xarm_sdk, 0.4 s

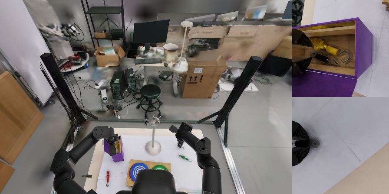R 562 -261 17, 1 -1 -100, 77 -64 1, 13. L 522 293 144, 32 7 -94, -20 98 0, 18. Camera -75 20 1256, 71 2 -71, 2 -100 -1
right.set_servo_cartesian([562.4, -261.2, 16.7, 179.4, 0.1, 50.2])
right.set_gripper_position(114)
left.set_servo_cartesian([521.8, 292.6, 144.3, 179.9, 19.4, -168.2])
left.set_gripper_position(165)

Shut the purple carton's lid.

right.set_servo_cartesian([560.5, -260.2, 14.8, 179.7, 0.2, 50.3])
right.set_gripper_position(0)
left.set_servo_cartesian([524.2, 285.7, 189.2, 180.0, 19.6, -168.2])
left.set_gripper_position(175)
